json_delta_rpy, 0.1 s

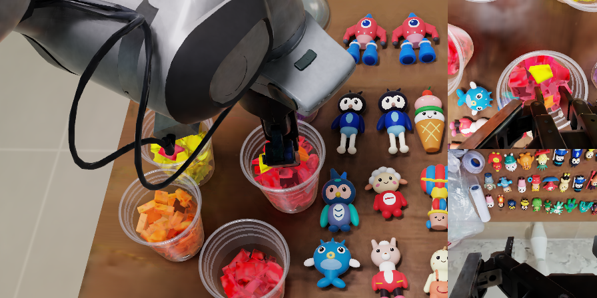R 346 -365 401, 48 -2 -88, 0 100 -2, 88. L 418 116 82, 0 -1 -100, 99 13 0, 24. Camera 9 -16 754, 50 25 -83, 14 -97 -21

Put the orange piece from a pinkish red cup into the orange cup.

{"left": {"grip": 0.00}}
